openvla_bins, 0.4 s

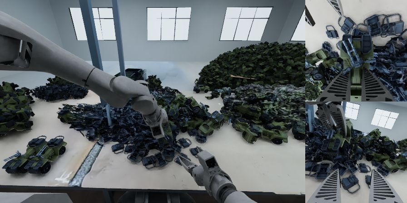R 176 250 595, -17 -9 98, 93 -35 13, 90. L 54 144 672, 27 48 84, -94 31 13, 29. Base. Camera 605, 0 -89 -46

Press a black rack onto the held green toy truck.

160 132 152 108 134 145 190 129 124 127 145 153 151 0 128 128 128
